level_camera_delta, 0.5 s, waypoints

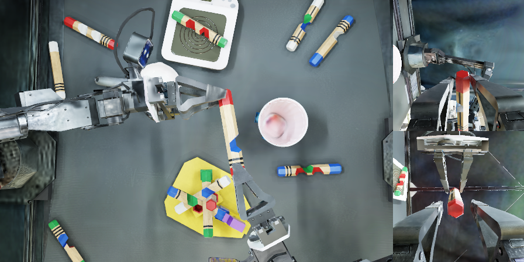R 32 578 -22, -49 5 87, 0 -100 6, 35. L 5 588 97, 99 0 15, -1 -100 7, 19. Camera 863, -5 100 7, 100 6 0

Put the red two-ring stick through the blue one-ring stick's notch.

R500501501500500499465 L500500500500501500481
